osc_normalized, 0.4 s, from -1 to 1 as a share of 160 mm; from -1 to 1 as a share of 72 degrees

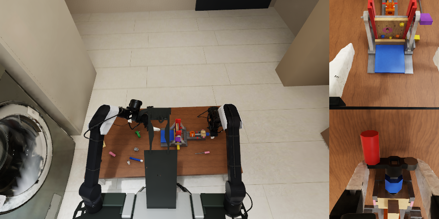R 401 -324 326, 4 -5 -100, -100 1 -4, 55. L 398 30 495, 0 -89 -46, -100 0 0, 100. Camera -175 -26 1455, 57 1 -82, 0 -100 -2

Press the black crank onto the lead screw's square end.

[0.003, 0.061, -0.001, -0.001, 0.000, 0.000, 0.73, 0.000, 0.000, 0.000, 0.000, 0.000, 0.000, -1.00]
